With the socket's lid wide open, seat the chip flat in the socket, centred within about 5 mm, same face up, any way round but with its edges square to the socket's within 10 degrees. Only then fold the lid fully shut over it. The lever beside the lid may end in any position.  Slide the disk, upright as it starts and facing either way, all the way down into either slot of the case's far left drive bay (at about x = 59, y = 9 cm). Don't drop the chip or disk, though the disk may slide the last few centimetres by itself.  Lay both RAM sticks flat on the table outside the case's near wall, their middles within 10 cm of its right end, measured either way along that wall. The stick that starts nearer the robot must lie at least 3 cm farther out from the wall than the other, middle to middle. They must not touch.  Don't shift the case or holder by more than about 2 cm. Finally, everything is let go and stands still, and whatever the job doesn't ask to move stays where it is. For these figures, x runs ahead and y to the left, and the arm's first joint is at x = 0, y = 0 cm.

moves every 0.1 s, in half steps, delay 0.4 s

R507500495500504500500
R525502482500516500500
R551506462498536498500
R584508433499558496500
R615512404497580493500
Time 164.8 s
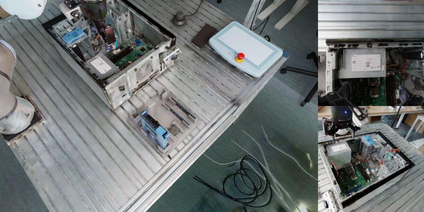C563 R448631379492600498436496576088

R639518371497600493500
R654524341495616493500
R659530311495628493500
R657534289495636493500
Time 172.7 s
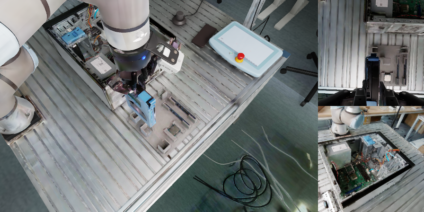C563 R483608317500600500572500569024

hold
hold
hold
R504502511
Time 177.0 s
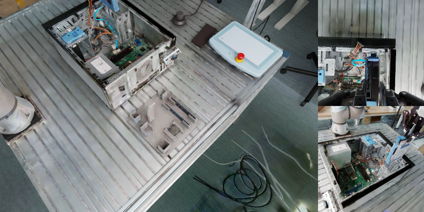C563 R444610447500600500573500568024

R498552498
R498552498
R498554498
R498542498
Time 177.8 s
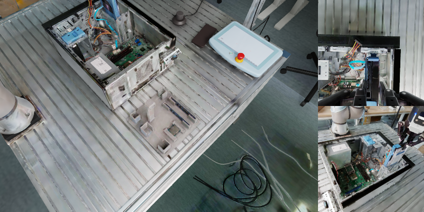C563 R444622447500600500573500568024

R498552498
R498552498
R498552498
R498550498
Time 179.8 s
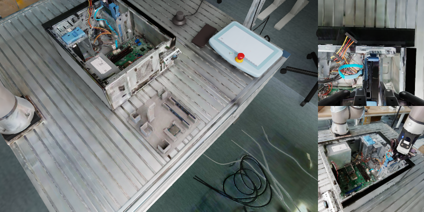C563 R444644447500600500573500568024

R498512498
R498512498
R498512498
R498512498
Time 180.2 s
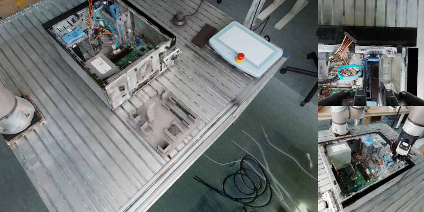C563 R444645447500600500573500568024

R498512498
R498512498
R498510498
R498510498
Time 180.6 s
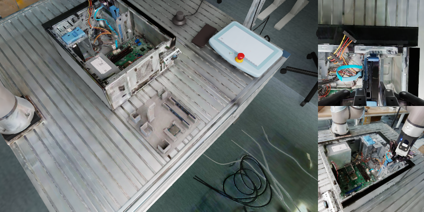C563 R444647447500600500573500568024

R498510498
R498510498
R498510498
R498508498
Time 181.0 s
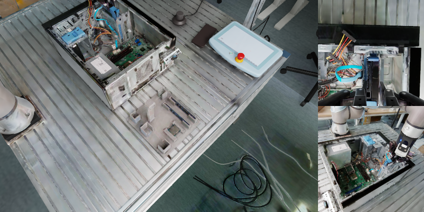C563 R444648447500600500573500568024

R498506498
R498504498
R498504498
hold
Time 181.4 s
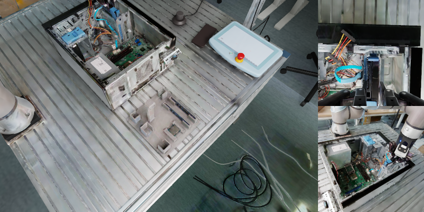C563 R444649447500600500573500568024

hold
hold
hold
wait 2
R500498502500500500514
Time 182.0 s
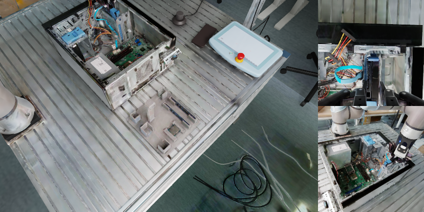C563 R444649447500600500573500568024

R500498502500500500510
R500498502500500500510
R500498502500500500510
hold
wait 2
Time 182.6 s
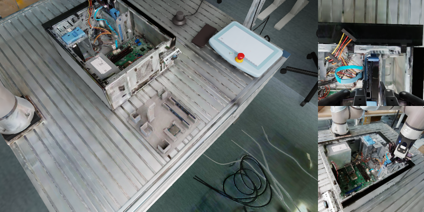C563 R444649447500600500573500568027

hold
hold
hold
hold
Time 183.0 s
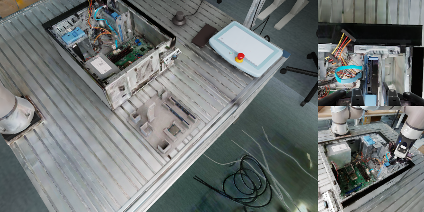C563 R444649447500600500573500568034

hold
R500488498
R500476498
R500470498
R500460500500500500492
R502456500500500500492
R502452500500500500492
R502458500
R500468500
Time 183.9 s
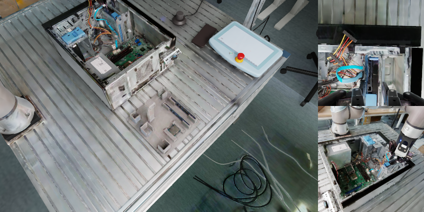C563 R444647447500600500573500568034

R500478498
R500486498
R500492500
R500494500
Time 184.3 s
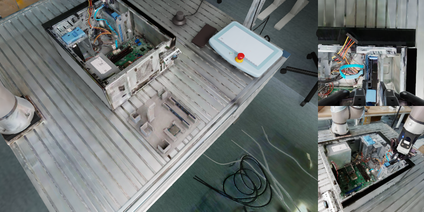C563 R444643447499600500573501568026

R502496500
R502496500
hold
hold
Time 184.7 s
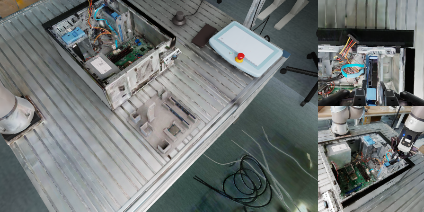C563 R444641447499600500573501568026

hold
hold
hold
R514502490
R555502464
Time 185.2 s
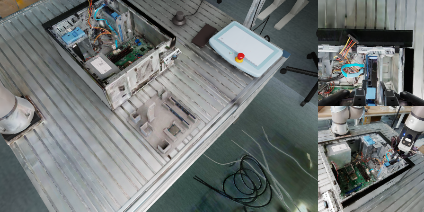C563 R444640447500600500573500568026

R614504422
R680508366
R660508379
R699510326
R650508363
R687510304
R642510343
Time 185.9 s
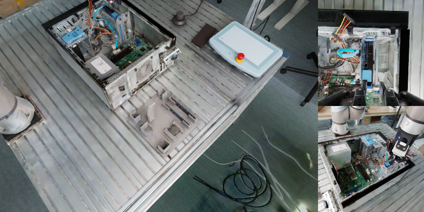C563 R456640439500600500573500568026

R673512275500498500500
R629510323
R652510256
R613508308
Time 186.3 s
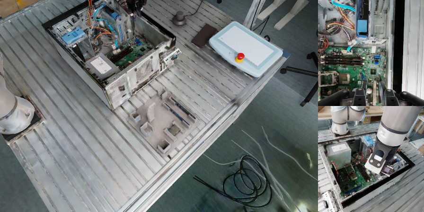C563 R477641420500600500573500568026

R625510247
R591510304
R593510258
R584512236
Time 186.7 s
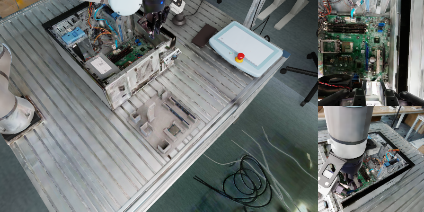C563 R495642396500600500573500569026

R564510286
R551510291500498500500
R535508340
R521506388
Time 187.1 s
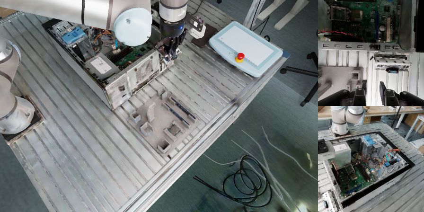C563 R508643369500600500573500569026

R512506429
R506504463
R503504482
R503504492
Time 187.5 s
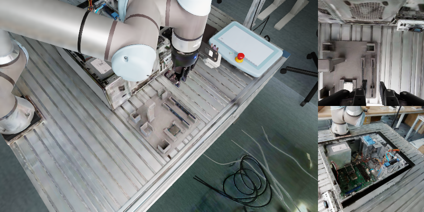C563 R515643344500600500572500569026

R503504496
R502504498
hold
hold
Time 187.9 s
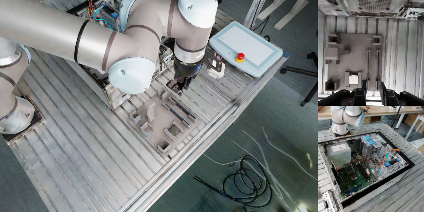C563 R516643338500600500572500570026

hold
hold
hold
R500520500
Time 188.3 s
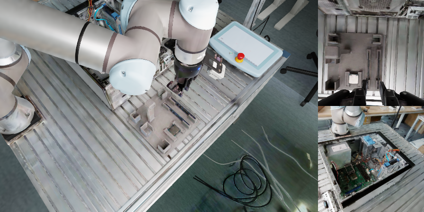C563 R516644337500600500572500570026

R501570494
R500634488
R491690482
R483712479
R479688482
R480636489
R485584493
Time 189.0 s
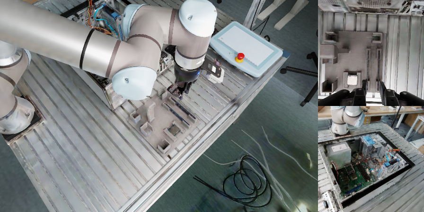C563 R517651337501600500572500569026

R490546496
R494522499
R496512499
R496506499
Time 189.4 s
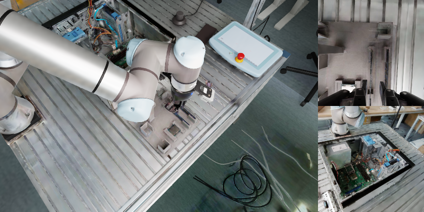C563 R515673335501600500572500569026

R496504499
hold
hold
hold
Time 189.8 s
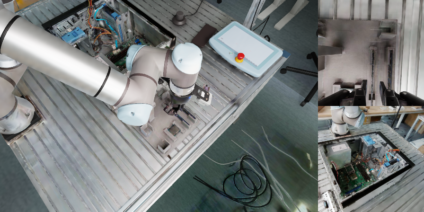C563 R515677334501600500572500569026

hold
hold
R500510500
R500522500
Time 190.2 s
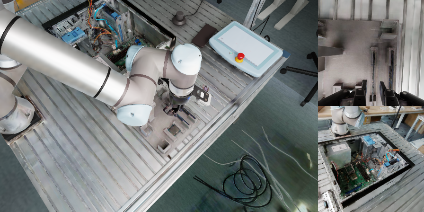C563 R514677334500600500572500570026

R500532500
R500542500
R500538500
R500528500
R500518500
R500510500500500502475
R500506500500500502475
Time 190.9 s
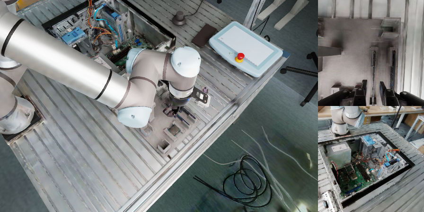C563 R514681334500600500572500570026

R502504500500500500475
R502500500
R502498500500500500490
hold
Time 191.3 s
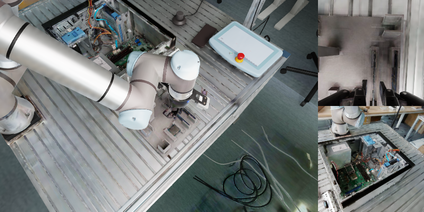C563 R514683334500600500572500570026

hold
hold
hold
hold
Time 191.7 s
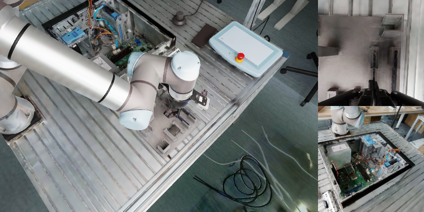C563 R514684334500600500572500570003

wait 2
R500488500
R500476500
R500464500
R502454500
R502450500
R502448500
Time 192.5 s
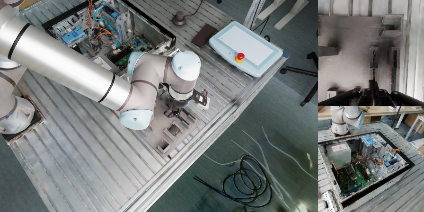C563 R514683334499600500572500569003

R502448500
R500454500
R500466500
R500476500
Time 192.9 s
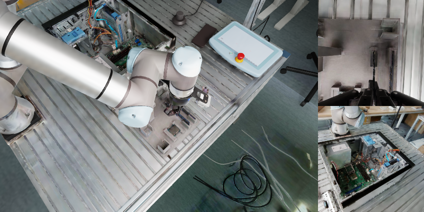C563 R514679334499600500572500569003

R500486498
R500492498
R502496498
R502496498
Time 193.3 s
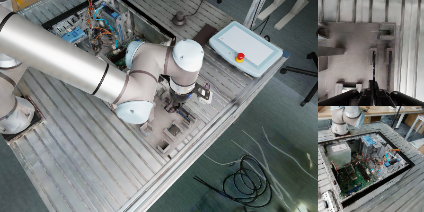C563 R514674334499600500572500569003

hold
hold
hold
hold
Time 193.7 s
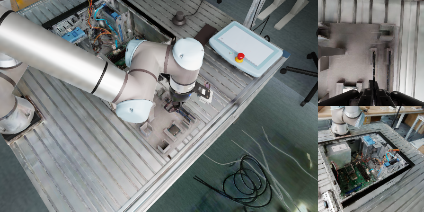C563 R514672334500600500572500569003

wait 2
R493478491502500498498
R481418468509500493498
R459344444516500487498
R433284426521500481498
R439316437517500483498
R429312442517500483498
R436348457513500484498
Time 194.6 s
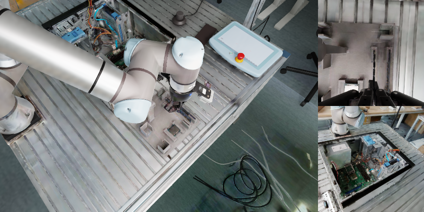C563 R514668333501600501572499570003

R452392472510500489498
R466432482505500493498
R481466493
R488486496
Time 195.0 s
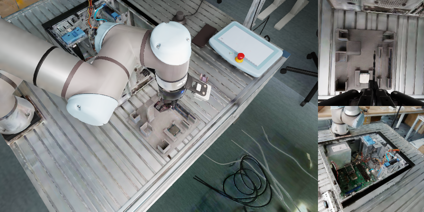C563 R507645325508599509571488569003

R494496499
hold
hold
hold
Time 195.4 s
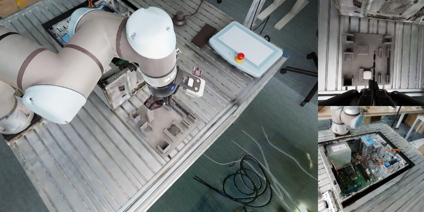C563 R503634322512599512571483569003

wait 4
R495506495
R475524478504500501498
R445550452510498500498
R409578426514498498498
R369606409521498495498
R336630404524498492498
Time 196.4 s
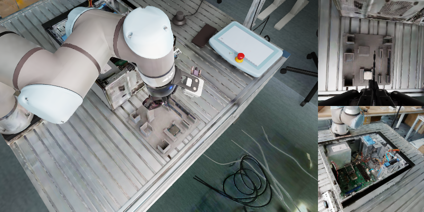C563 R502634322512599512571483569003

R306646413527498486498
R344616438522500487498
R335618458523500484498
R331618480522502479498
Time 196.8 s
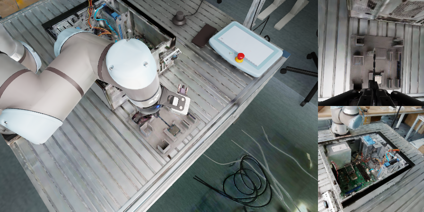C563 R492643314512598517570479568003

R321624501523504473498
R324622522519506469498
R341612541518508466498
R368596551514508466498
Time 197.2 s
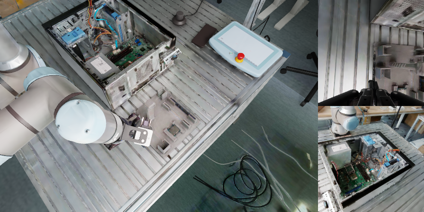C563 R471659305517595528569469566003

R400576554509508469498
R432554545506506477498
R458534532503504484498
R477518518502502490498
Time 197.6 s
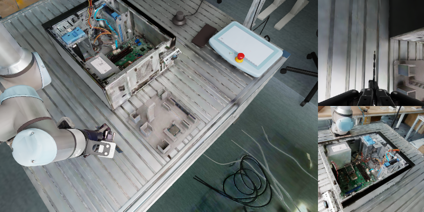C563 R450673306528589535566455561003

R488510508
R495504503
hold
hold
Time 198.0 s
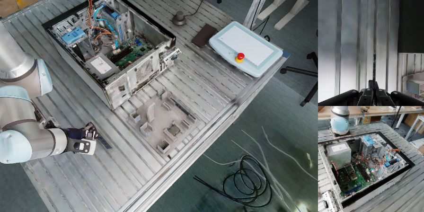C563 R440681312538584537562446557003

hold
R500512498
R500522498
R500528500
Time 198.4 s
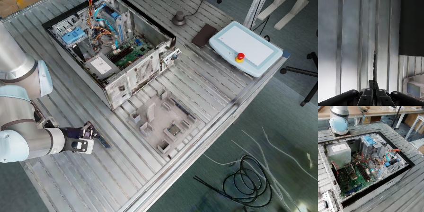C563 R439682313540584538561445557003

R500522500500500502516
R500516500500500502516
R500508500500500502516
R500506502500500502516
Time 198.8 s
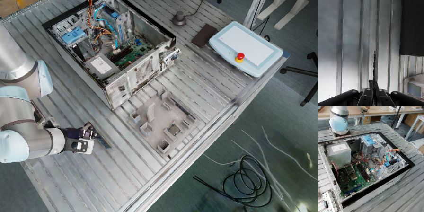C563 R439683312540584537561445557003

hold
hold
hold
hold
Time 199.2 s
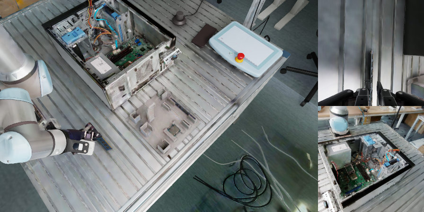C563 R439685312540584537561445557017

hold
hold
hold
hold
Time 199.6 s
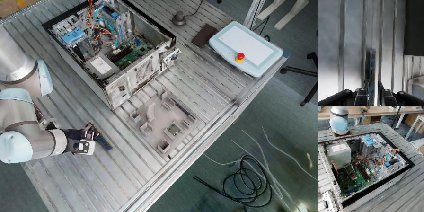C563 R439685312540584537561446557019

R495488495
R491478490
R486468486
R487468484
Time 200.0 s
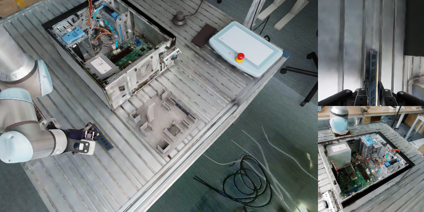C563 R439685313539584537562446557019

R488464486500500498508
R490460486500500498508
R492456488500500498508
R494454489500500500507
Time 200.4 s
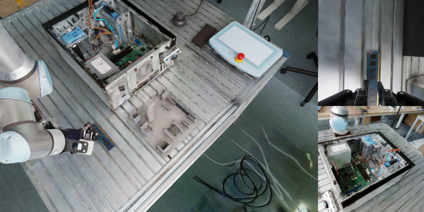C563 R438683312539584537562446557019

R495460491
R497472493
R499482496
R499490496
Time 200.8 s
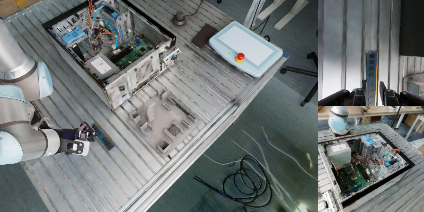C563 R437679311540584538561445557026

R500494498
R500496498
hold
hold
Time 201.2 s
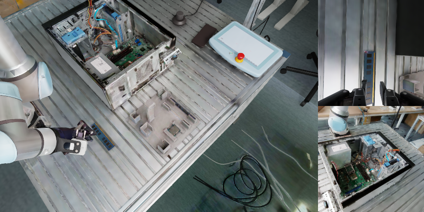C563 R436675310539584538561445557026

hold
hold
hold
hold
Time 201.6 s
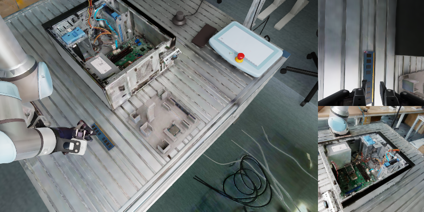C563 R436675310539584538561445557026

R503498496
R516486487499498508500
R537468474495496515500
R567446462492494525500
R605424457489492533500
R646404461482492536500
R686390476476494537500
R721380502470496534500
R680406514476496524500
